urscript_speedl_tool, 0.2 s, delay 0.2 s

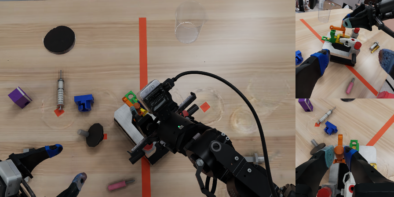R -22 652 190, -61 57 55, 72 10 69, 13. L -136 608 77, 75 15 65, 66 -30 -69, 69. Camera 816, 0 95 30, 100 0 0

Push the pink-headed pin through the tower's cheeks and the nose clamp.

speedl(in_tool([-0.018, 0.024, -0.003, -0.16, 0.14, -0.09]), a=5) # right
rq_move(255) # right
speedl(in_tool([-0.002, 0.004, -0.004, -0.03, -0.03, 0.01]), a=5) # left
rq_move(67) # left
